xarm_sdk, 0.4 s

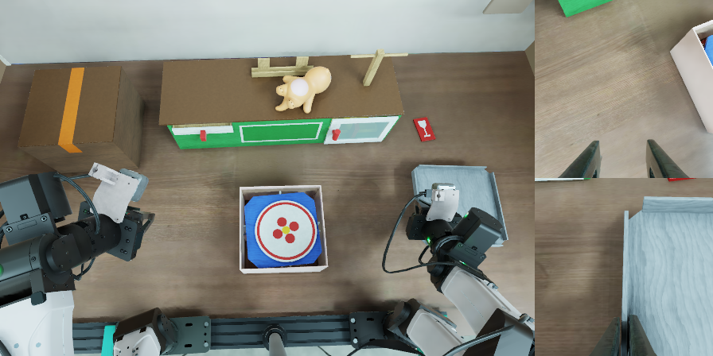R 264 -343 52, 77 -5 -64, -6 -100 1, 3. L 212 245 232, 47 -27 -84, -39 -92 8, 26. Camera 68 28 791, 35 -1 -94, -3 -100 0
right.set_servo_cartesian([264.5, -342.5, 52.0, 179.2, -50.5, -2.8])
right.set_gripper_position(27)
left.set_servo_cartesian([211.6, 245.1, 232.4, 174.8, -32.3, -20.5])
left.set_gripper_position(240)

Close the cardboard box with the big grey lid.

right.set_servo_cartesian([268.6, -336.6, 116.8, 184.4, -47.6, -7.1])
right.set_gripper_position(0)
left.set_servo_cartesian([203.3, 176.3, 242.2, 150.8, -39.1, -3.7])
left.set_gripper_position(330)
